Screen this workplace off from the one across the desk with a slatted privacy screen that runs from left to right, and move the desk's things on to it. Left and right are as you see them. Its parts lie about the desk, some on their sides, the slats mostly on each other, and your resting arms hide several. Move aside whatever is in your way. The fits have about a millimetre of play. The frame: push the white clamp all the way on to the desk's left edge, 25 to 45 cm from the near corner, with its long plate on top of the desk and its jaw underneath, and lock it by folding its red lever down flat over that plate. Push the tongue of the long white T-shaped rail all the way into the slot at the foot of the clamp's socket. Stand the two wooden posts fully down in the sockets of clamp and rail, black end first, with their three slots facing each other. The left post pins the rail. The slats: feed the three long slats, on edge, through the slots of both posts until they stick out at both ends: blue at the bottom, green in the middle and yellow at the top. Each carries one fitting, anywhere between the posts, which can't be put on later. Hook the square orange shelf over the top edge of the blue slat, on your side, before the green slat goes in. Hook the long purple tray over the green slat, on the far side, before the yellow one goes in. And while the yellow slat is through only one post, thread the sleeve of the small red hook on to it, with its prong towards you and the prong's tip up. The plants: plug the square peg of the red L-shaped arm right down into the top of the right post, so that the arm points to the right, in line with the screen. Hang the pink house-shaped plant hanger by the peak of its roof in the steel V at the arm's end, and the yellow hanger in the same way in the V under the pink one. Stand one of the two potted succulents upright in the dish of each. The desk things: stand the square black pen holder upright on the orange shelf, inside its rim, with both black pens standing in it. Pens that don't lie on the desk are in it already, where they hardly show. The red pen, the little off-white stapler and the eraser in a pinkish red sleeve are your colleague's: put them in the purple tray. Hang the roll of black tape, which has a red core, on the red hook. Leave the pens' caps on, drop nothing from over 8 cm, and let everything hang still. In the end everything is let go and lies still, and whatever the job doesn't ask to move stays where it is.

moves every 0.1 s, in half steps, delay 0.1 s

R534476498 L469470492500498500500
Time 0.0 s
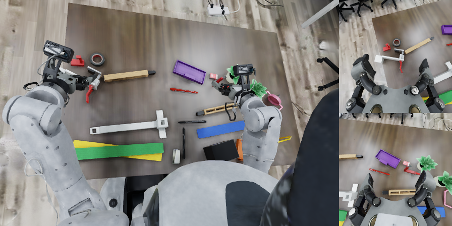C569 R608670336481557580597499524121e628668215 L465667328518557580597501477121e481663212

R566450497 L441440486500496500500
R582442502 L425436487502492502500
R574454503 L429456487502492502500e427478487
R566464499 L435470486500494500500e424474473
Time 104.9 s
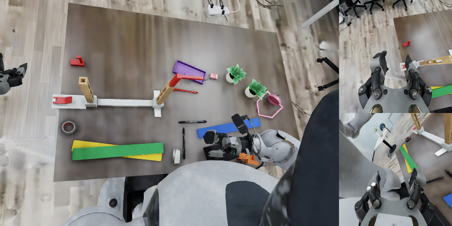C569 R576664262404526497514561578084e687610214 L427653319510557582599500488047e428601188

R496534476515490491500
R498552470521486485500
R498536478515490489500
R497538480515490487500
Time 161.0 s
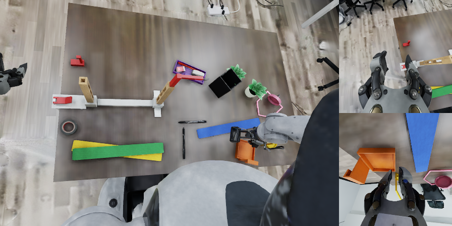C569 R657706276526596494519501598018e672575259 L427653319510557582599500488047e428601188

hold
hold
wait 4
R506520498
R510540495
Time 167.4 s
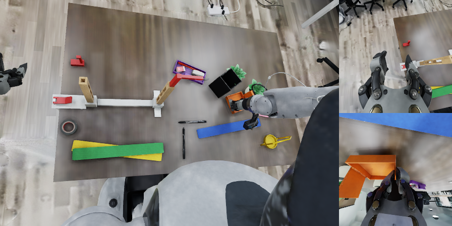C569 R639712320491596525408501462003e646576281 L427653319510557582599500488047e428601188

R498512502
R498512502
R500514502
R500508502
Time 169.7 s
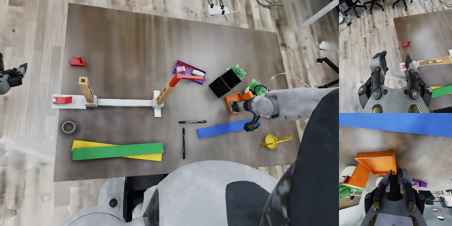C569 R637708316494597525403500474015e647572279 L427653319510557582599500488047e428601188

R460496471494536504500
R462498471494536506540
R460498471494536506540
R462498473494538504540
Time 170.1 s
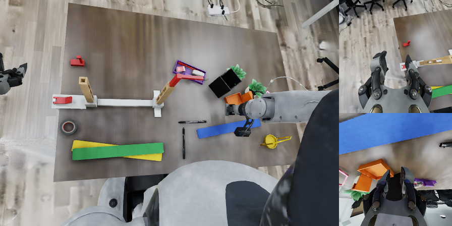C569 R631708310498598522400497502047e649571278 L427653319510557582599500488047e428601188

R460498473494538504524
R460500471494536506513
R462500471494536506500e524518494
R464500468494538504500e524522494
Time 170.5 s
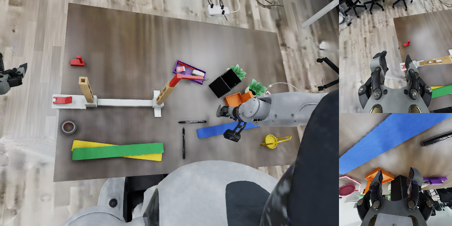C569 R623707304502598518406496534071e652574277 L427653319510557582599500488047e428601188

R460500471494538506500
R460502469492538507500
R462500471492538505500
R462500471494536504500
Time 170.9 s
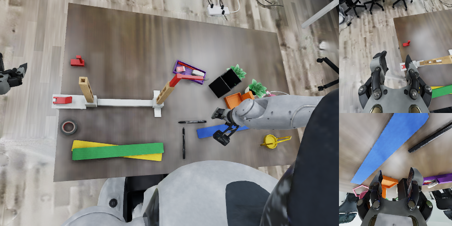C569 R617707299503599513418495557071e654577277 L427653319510557582599500488047e428601188

R462500471494536504500
R464500468494536504500
R462500471494536506500
R462500471494538506500
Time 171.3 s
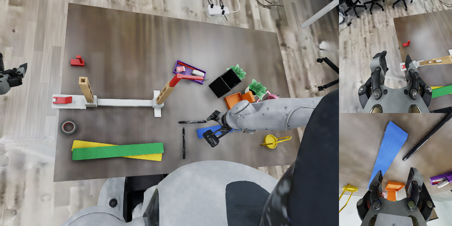C569 R610707293503600508436496577071e654581278 L427653319510557582599500488047e428601188

R464500470494538504500
R466500472494534504500
R470502476494528502500
R477500482496522502500
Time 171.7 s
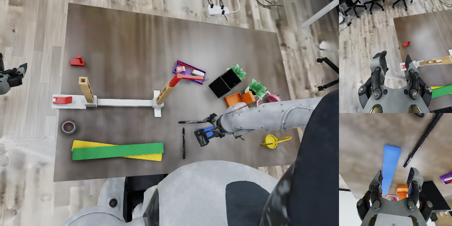C569 R604707287502600503460498592071e654584279 L427653319510557582599500488047e428601188

R485500491498510502500e504512500
R487500491498510502500
R487500491498514502500
R485500489498512502500
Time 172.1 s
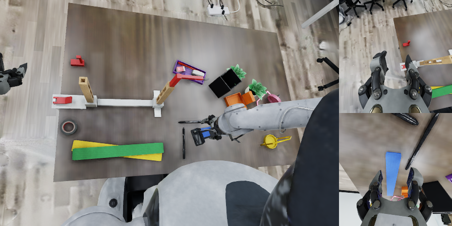C569 R602707286502600501468499595071e654586279 L427653319510557582599500488047e428601188

R487500491498512502500
R487500491498512502500
R487500491498512500500
R492500495498506500500
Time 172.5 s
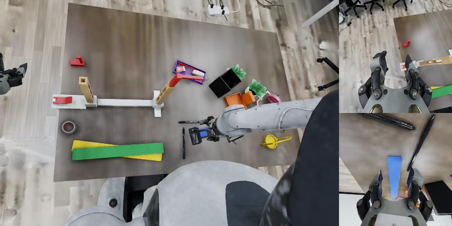C569 R599707284501600500477501597071e654587279 L427653319510557582599500488047e428601188

R496500498
hold
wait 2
R498520500
R498540498
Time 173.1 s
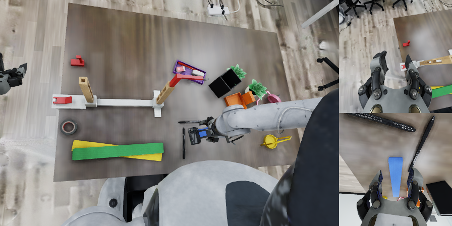C569 R599708284500600500476500597071e653589280 L427653319510557582599500488047e428601188

R500546496
R502542496
R502528498e471502516
R500516498e471492514
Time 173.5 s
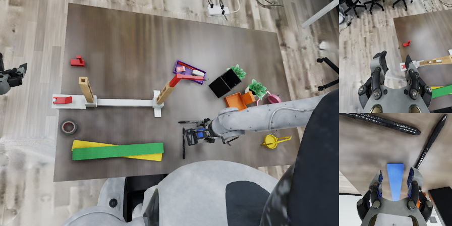C569 R599716283500600499477501597071e650592282 L427653319510557582599500488047e428601188

R500504502502500498460
R500500502502500500460
R502500500500500500460
R500500500500500500460
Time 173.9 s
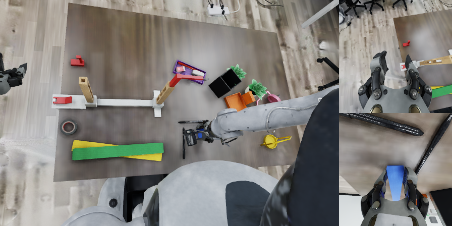C569 R599717283501600500477500597044e648592283 L427653319510557582599500488047e428601188

R500500502500500500460
R500500502500500500460
R500486502
R500472502
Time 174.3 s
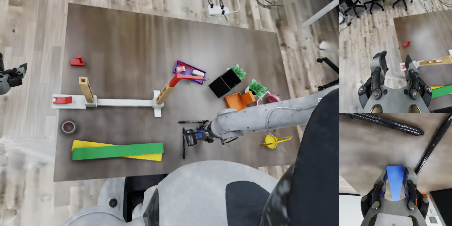C569 R599716283501600500476501597044e649590283 L427653319510557582599500488047e428601188

R500454502
R500442502e511452485
R498460504e505466492
R500486504
